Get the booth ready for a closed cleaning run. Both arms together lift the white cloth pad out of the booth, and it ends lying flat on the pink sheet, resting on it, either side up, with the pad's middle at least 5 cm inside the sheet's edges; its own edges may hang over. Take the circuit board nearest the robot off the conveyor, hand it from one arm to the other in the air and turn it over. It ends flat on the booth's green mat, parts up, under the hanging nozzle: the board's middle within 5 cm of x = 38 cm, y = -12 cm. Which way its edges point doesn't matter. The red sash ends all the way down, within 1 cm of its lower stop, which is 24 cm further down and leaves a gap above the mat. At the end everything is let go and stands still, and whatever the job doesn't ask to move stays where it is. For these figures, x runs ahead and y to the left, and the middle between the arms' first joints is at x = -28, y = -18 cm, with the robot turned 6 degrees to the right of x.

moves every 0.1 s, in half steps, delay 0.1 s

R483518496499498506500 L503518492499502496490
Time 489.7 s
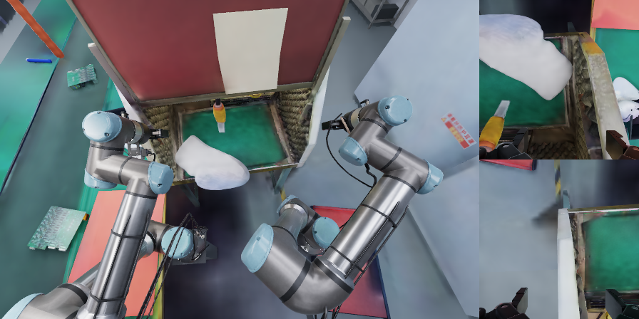C561 R594665380497587550400501492088 L412664368496586550400500492088

R466534491497496510500 L504536485499504492490
R437566483495490521500 L508566473498508484490
R411590474494488529500 L511588462497510478490
R386614468491484538500 L515616449494514473500
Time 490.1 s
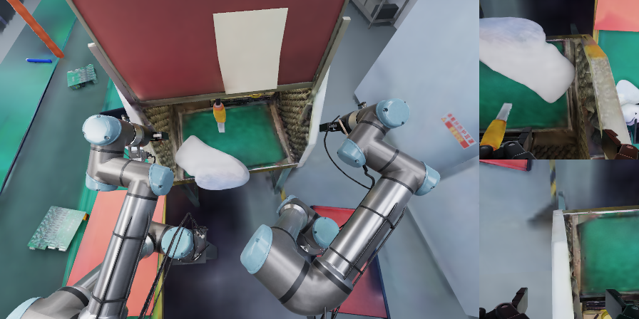C561 R591669379493587549400497491088 L413668366500587550400503494079

R369632462490482544500 L518636441493516469500
R359642460489480548500 L519650433493518465500
R353648459489478550500 L520660430495518462500
R350650457489478550500 L522664428494518460500
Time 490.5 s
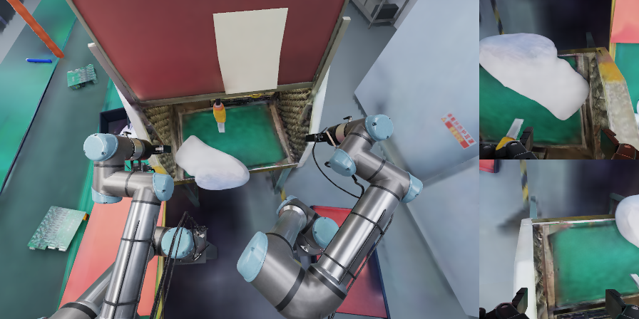C561 R576684375474586544403480484088 L415683359514587547401516500078

R348652455489478550500 L522664426494518460500
R348652455489478550500 L524666428494518460500
R348652455489478550500 L524666428494518460500
R348654455487478550500 L527670435493518463500
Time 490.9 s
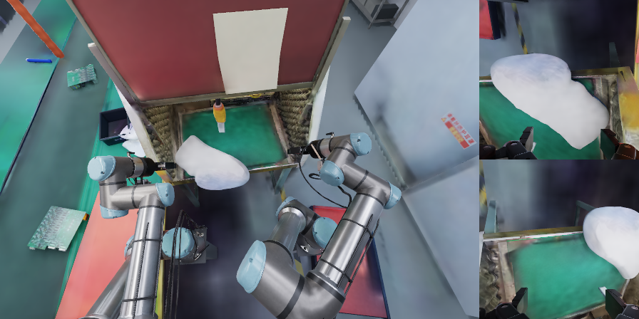C561 R558702370453580537412459477088 L418703351531585543405532507078

R350654457487480550500 L530670443493518463500
R353658459487480550500 L536672454493518465500
R357662462489480548500 L542674466495516464500
R364666467488480546500 L548672479495516466500
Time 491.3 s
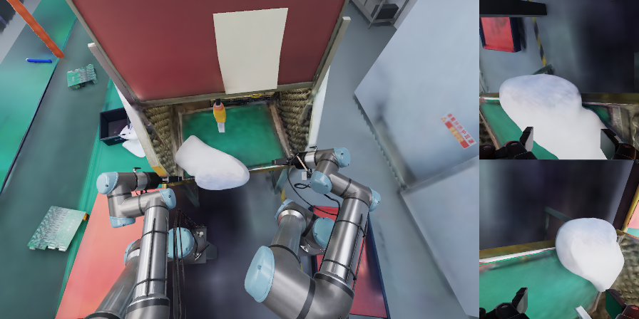C561 R541721365434570528425441472088 L421724344547580537412546513078

R370668470490482544500 L553670488495514468500
R381662475490482542500 L554662496496512472500
R392654477491484538500 L555652502494512475500
R406636481493486533500 L549634503495510479500
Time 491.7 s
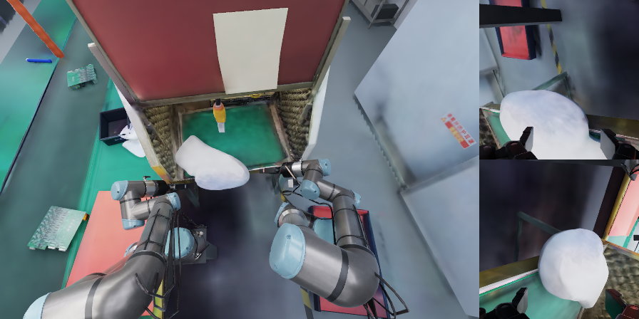C561 R525741363421557520439427469088 L427745343560574532420558517078

R419622483492488529500 L545618506495510480500
R436598487493492523500 L537594505498508484500
R448578489495494519500 L531574504498506488500
R464552491496496513500 L520550501499504492500
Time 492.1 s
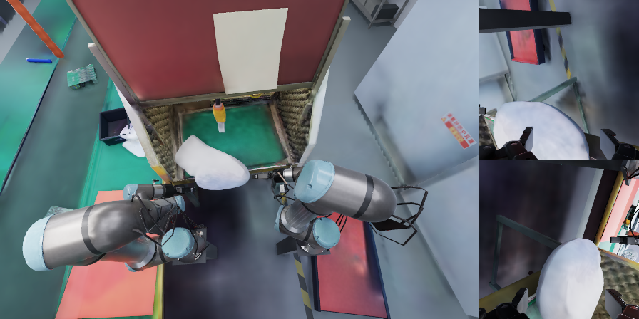C561 R515756361413547514451419469088 L432759344567569528426565518078

R479532493497496508500 L512530500
R487518496 L506516499
R493508497 L504508499
R498504500 L502504500
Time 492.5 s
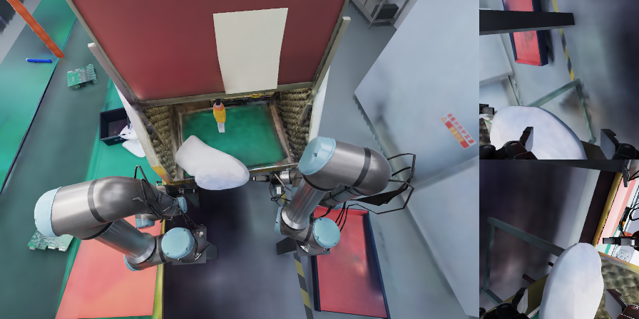C561 R512761360411544512455416469088 L434764344569567527428566519078

hold
hold
hold
hold
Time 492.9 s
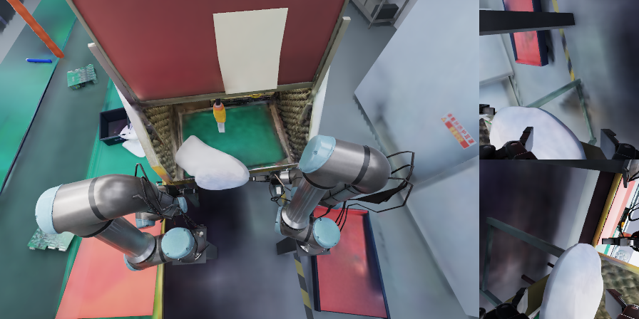C561 R512762360411543511455416469088 L434764344569567527428567519078

hold
R494502503 L505502503
R488504504500502498500 L509504507
R483506507 L514506512
R479508507 L516508516
R477508507 L519508518
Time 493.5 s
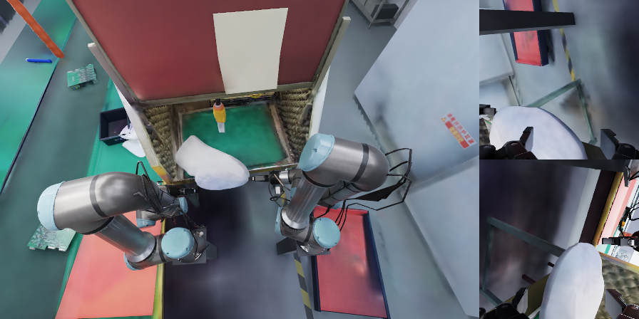C561 R511762361411544512455416469088 L435765345569567527428567519078

R475508508 L519510518
R475508508 L521510519
R473510508 L521510519
R473510508500502500500 L523512519
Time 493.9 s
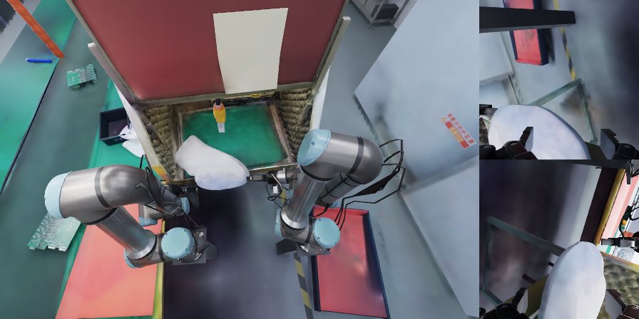C561 R508763362411544512454416469088 L438766347569567527428567519078

R473510508 L523512521
R471510510 L523512521
R471510510 L523512523
R471510510 L524512525
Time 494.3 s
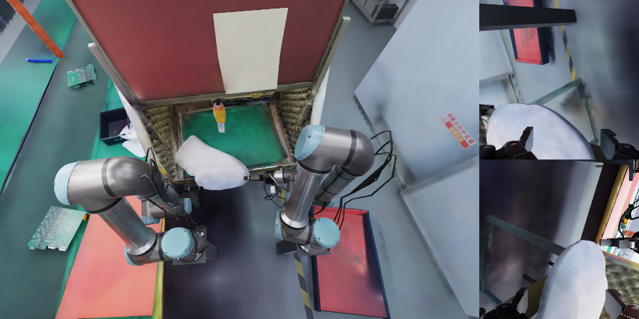C561 R505765363411544512454416470088 L440767349569567527428567519078

R469512510 L526512525
R469512510500502500500 L526512527
R467512511 L528514526
R465512511 L528514528502498500500
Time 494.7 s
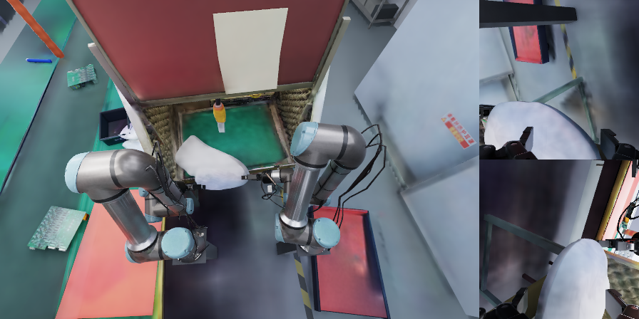C561 R501766364411544513454416470088 L444769352569567527428567519078

R463514511 L530514528
R463514511 L530514528
R465514511500502500500 L528514528
R473512508 L521510521
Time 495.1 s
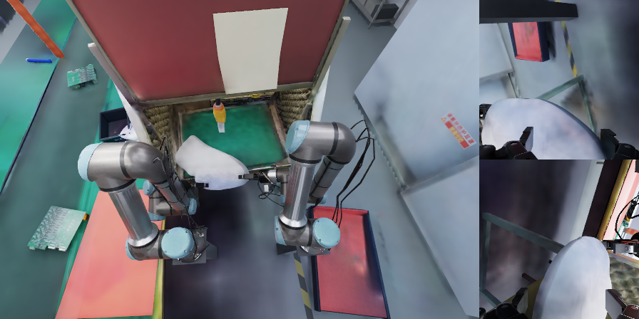C561 R497767366411544513454416470088 L447770355569567527428567519078

R482508505 L514506514
R490504503 L507504509
R496502501 L503502506
L501500504
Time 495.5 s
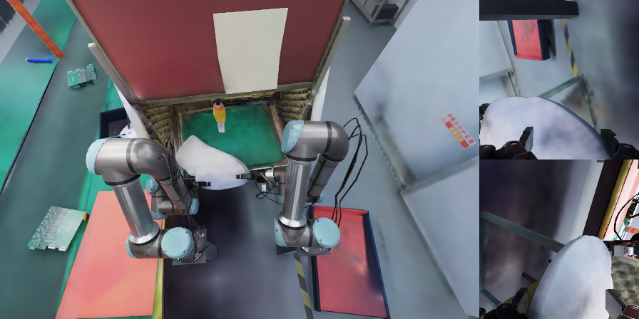C561 R494768367411544514454416470088 L449771357569567528428567519078

L501500504
hold
R500502500500500500460 L500500502500500500460
R500500500500500500460 L500500502500500500460
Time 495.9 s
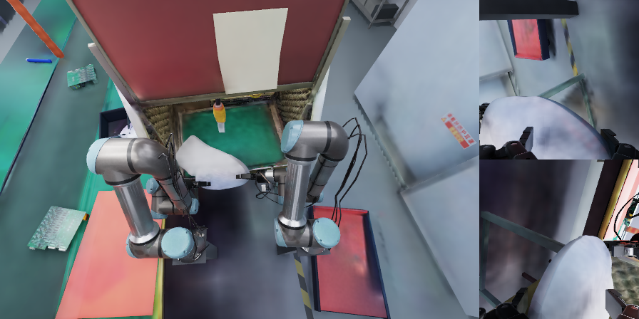C561 R494768367411544514454416470088 L449771357569567528428567519078

R500500500500500500460 L500500500500500500460
hold
R500500500500500500460 L500500498498500500460
R498498500500500500460 L502500498500500500460
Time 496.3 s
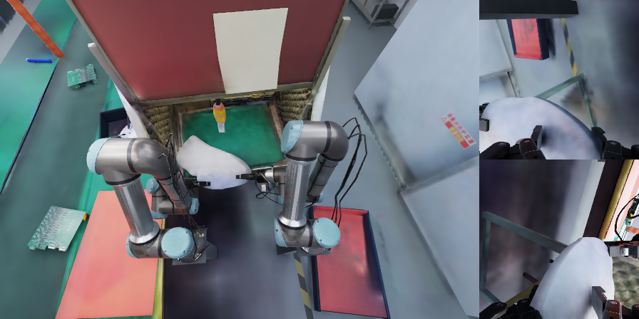C561 R494769367411544514453417470060 L449772357569567528428566519059

R504498499500500500460 L502498498500500500460
R502496500502500502460 L502498500500500500460
R502496500502500502460 L502498500500500500460
R502498498500500502460
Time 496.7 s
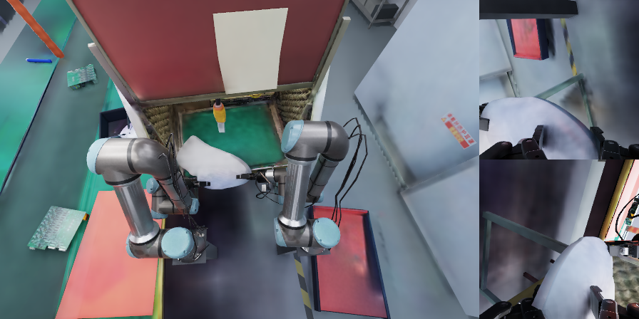C561 R495769367412545514453417471056 L449772357569567528428566519056

R500498498
hold
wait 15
R500480498 L502480498
R499462496 L503462495
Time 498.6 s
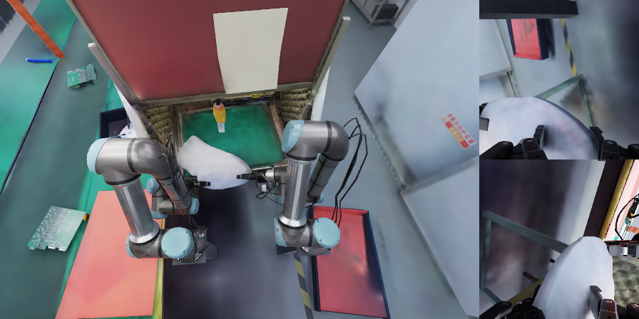C561 R495769367411544514454417470055 L449772357569567528427566518055

R501436494 L505438493
R503418493 L505420493
R503406492 L507408491
R503400492 L507404491
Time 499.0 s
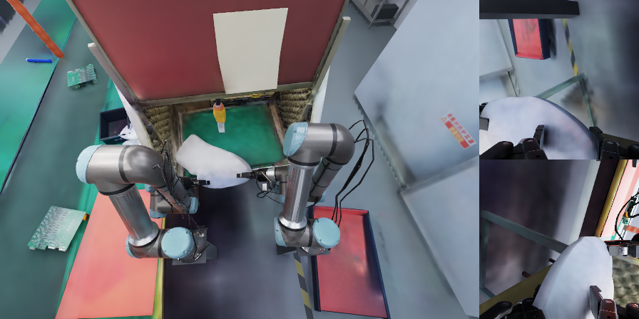C561 R495763367411544514454416471054 L449766357569567528427566518055

R503410492 L505412491
R503420492 L505422491
R501442494 L503444493
R499462496 L503464495
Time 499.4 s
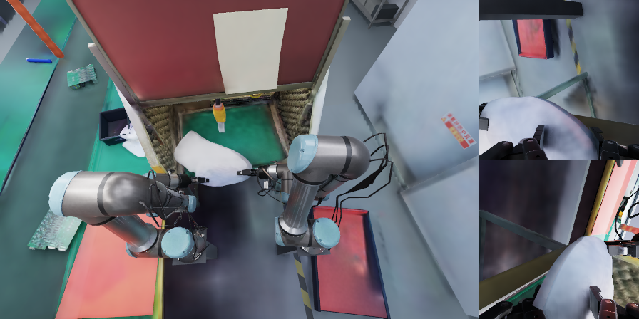C561 R496752366411544514453416471054 L450755356569567528427566518055

R499478496 L502480498
R500488498 L502488498
R500492498 L502494498
R500494498 L502496500
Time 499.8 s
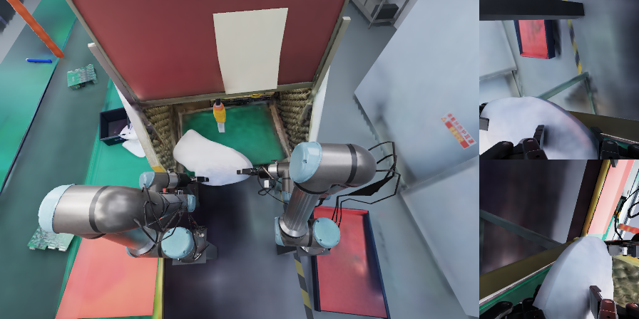C561 R496749366411544514454416471054 L450752356569567528427566518055

R498496498
hold
hold
hold
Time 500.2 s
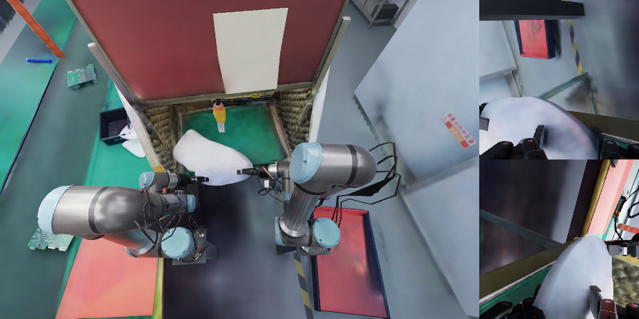C561 R496749366411544514454416471054 L450752356569567528427566518055

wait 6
R499484492 L501484496
R500470486498502500490 L501472492498504498490
R501450478496504501490 L502450484496506499490
R502432469496506499490 L501434480496508499490
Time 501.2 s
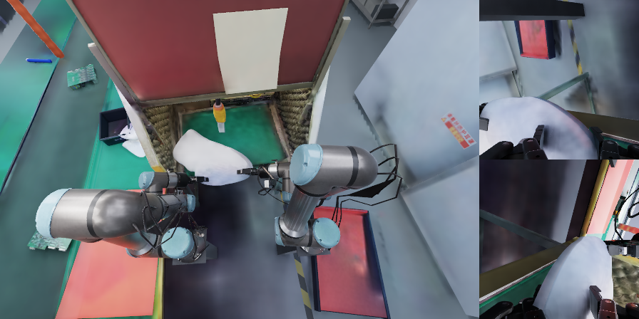C561 R496748365412544514453416471054 L450751355569567527428567518055

R502410457492508499490 L500410472493510497490
R501392449492510497490 L501392465492512497490
R501368435488512498490 L500370456487514496490
R499350425486516498490 L499350448485516496490
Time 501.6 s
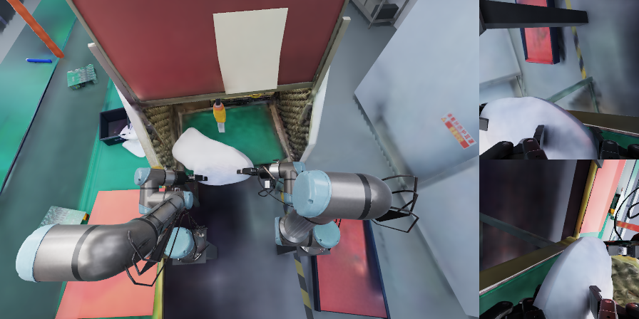C561 R496738361412546516452416475054 L450741353570568523429568519055

R497330411483518496490 L495332438483518496490
R496316400481518497490 L494318428481518495490
R495304392479518497490 L492306418479518495490
R493298384479516497490 L493300410479516495490
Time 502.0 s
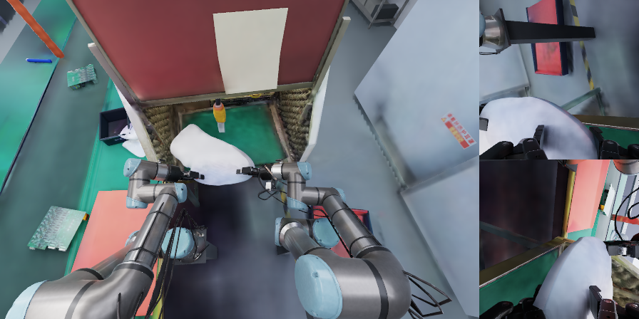C561 R496719352414548519449415485054 L450722347573568513431570519055

R493296380479512497490 L491298398479512495490
R492294376479508495490 L492298388479508495490
R490300374479498495490 L490302372481500495490
R486304373481492495490 L488308360481492495490
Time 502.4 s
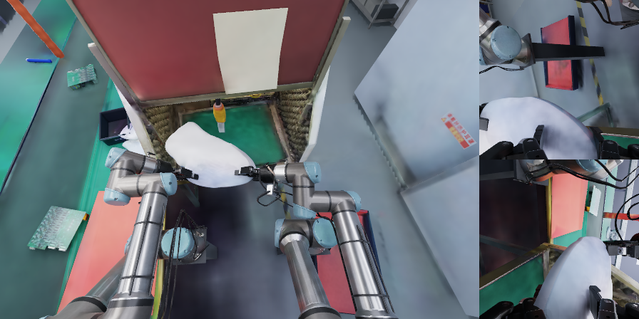C561 R496697340416551519447415494053 L449701337574567503433573517055

R478320374483480496490 L482322345483480496490
R470332377485472496490 L476334332485472496490
R447366384490460497490 L458368322490460497490
R428394393493450497490 L445396314493450497490
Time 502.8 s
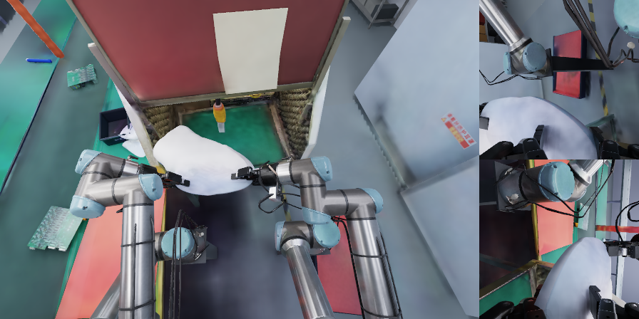C561 R493672324416554510446416498052 L446676318575566502434575506055

R401446415500446498490 L425448331500446498490
R380490436502444500490 L411492347502444500490
R357542464506448501490 L396542382507448503460
R338584485511450505490 L382580410511452505460
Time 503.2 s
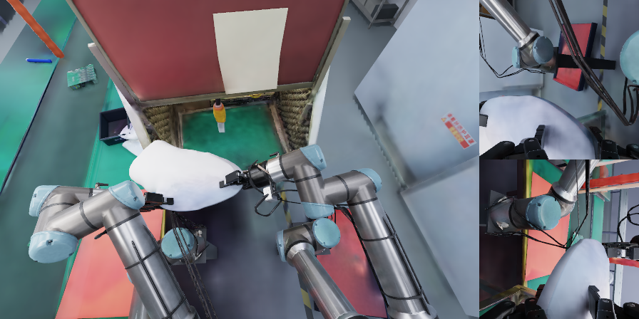C561 R482663313417554490447416488050 L437668298574565518435576491053

R331618502513456506490 L372612440513458506460
R328642513513462508490 L367636459513462506490
R331658518514468510490 L367652475513468508490
R335668520512472510490 L369662487513472508490
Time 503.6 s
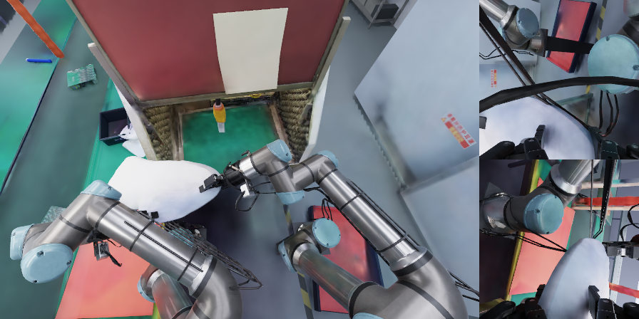C561 R463675314419554478452416474050 L421680290567566534436574482053

R341676519512474512490 L370670494514476510490
R347680518512476512490 L374674498514478510490
R351686517512478512490 L377680500514480512490
R355688515512480514490 L381684501514480512490
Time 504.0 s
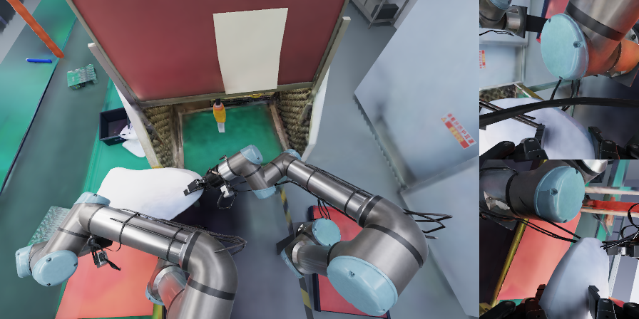C561 R443696318419551472459416464050 L405700289560567544434573479053

R362692512512482514490 L385688500514482512490
R368696511512484514490 L391692499514484512490
R376700508512484514490 L399696500512486512490
R384704507510486513490 L405700499512486512490
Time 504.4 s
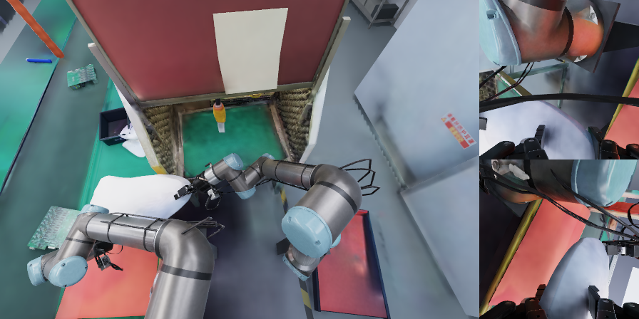C561 R426718321418548468467416457050 L390722290552567552432570478053

R400700504510488511490 L421694499510488511490
R413694502508490511490 L433690499509490509490
R433676497505492509490 L449672499507492505490
R447660497505492507490 L464658499507494503490
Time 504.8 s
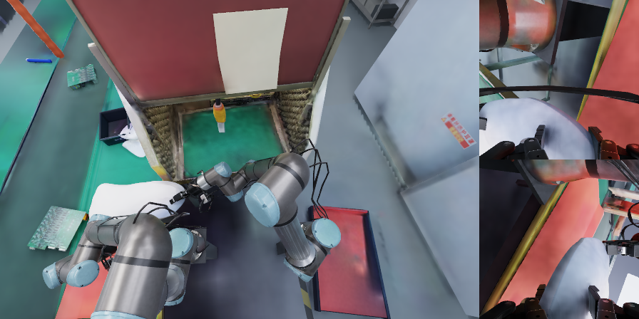C561 R414742322418546466473416452050 L378746290546568558430567477053

R461638495503494506490 L476636499504496501490
R473620494503496504490 L486620500
R481600493 L492600499
R487584492 L498584500
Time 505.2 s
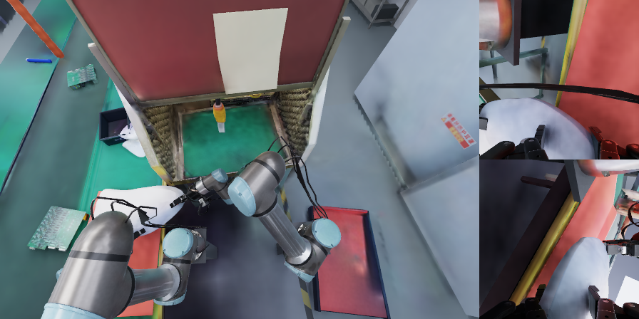C561 R409760323417544465476417451050 L374763290544567560429567477053

R491558491 L502558500
R495536493 L504536501
R497520492 L506520501
R497510492 L508510501
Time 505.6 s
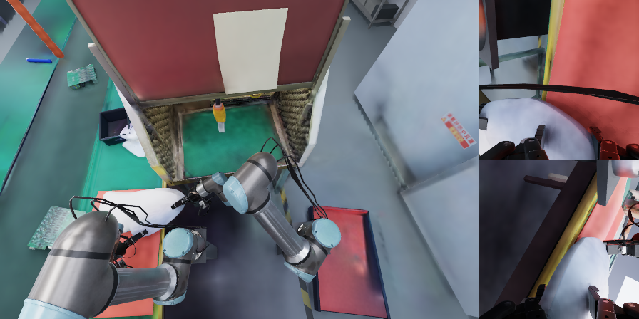C561 R407768323417544466476417450050 L373771289543567560429566477053

R499504492 L508504501
R499502492 L508502501
R499500492 L508500501
R499500492 L508500501
R499500492 L508500501
R499500492 L508500501
R499500492 L508500501
R499500492 L508500501
R499500492 L508500501
R499500492 L508500501
R499500492500498500538 L508500501502500500518
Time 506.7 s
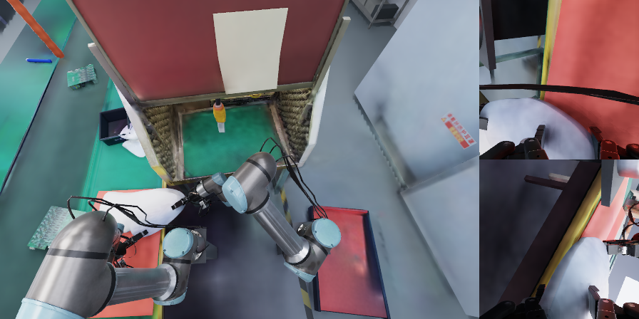C561 R407769323417544466476417450050 L373772289543567560429566477053

R499498492500498500538 L508500501502500500518
R499498492500498500538 L508500501502500500518
R499498492500498500538 L508500501500500498518
R499498494500498500532 L506500501500500500516
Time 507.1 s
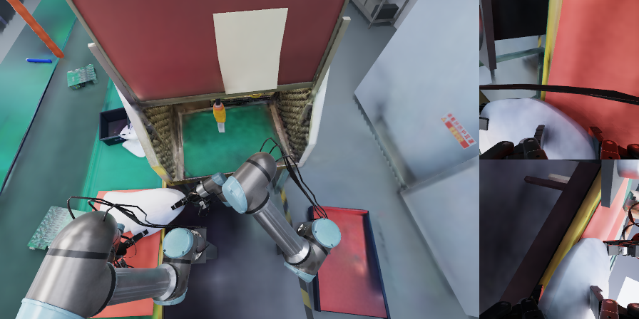C561 R407769322417544465476417450063 L373772290543567560429567477061

R500498500500498500517
hold
hold
hold
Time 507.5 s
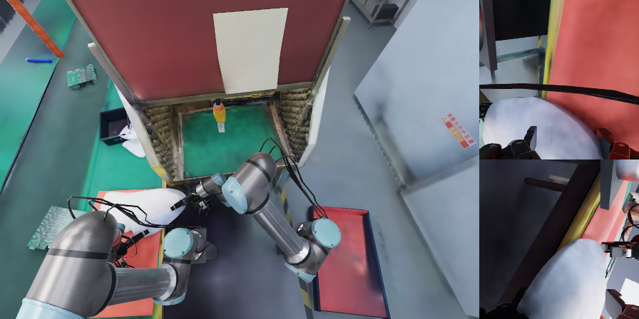C561 R407769321418544464477417450088 L374772290543567560429567477070

hold
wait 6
R519500507 L487496482
R539498517 L475494463
R560498524 L460486443
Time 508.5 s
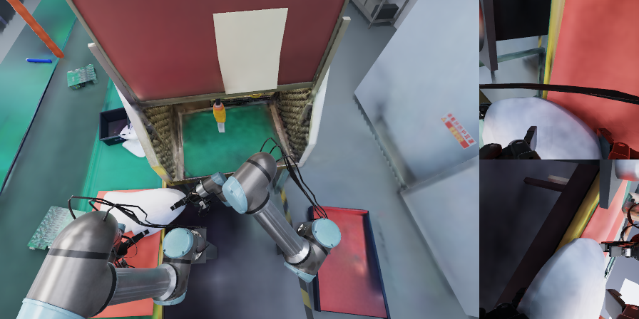C561 R408769322418544464477417450088 L374772289543567560429566477070

R575496530 L449480428
R584494534 L454438436
R590490536 L460398445
R590472536 L451366467492508513500
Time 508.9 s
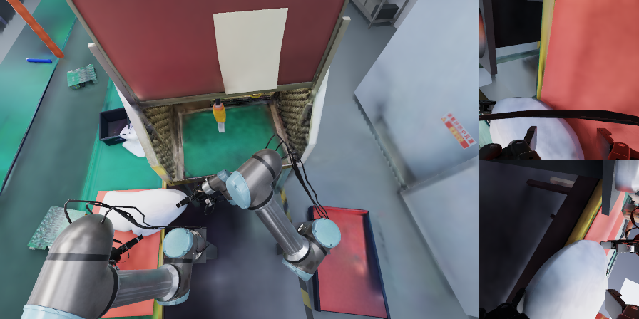C561 R415768325418544465477417450088 L369770283543567560429567477070

R588456534 L439346484486516526500
R579430531 L419356499478528544500
R573412528 L402370510470536557500
R560410524 L389386516467540565500
